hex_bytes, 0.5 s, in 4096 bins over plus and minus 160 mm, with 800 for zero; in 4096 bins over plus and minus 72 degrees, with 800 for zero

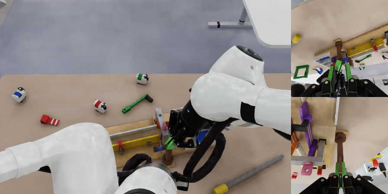R 72 724 396, -46 87 -19, 36 -1 -93, 6. L 35 652 279, 11 84 53, -98 0 20, 27. Camera 836, 0 79 62, 100 0 0

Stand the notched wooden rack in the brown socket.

7ED8047FD8778028C1FFF800800800800800800B2E
